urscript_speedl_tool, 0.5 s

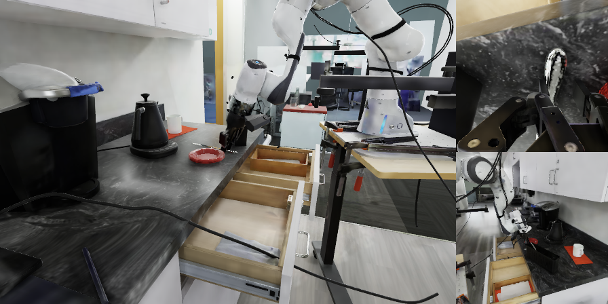R -7 336 955, -30 93 20, -54 0 -84, 32. Camera 553, 0 34 94, 100 0 0

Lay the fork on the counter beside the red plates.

speedl(in_tool([0.000, -0.001, -0.001, 0.00, 0.00, 0.00]), a=5)
rq_move(159)
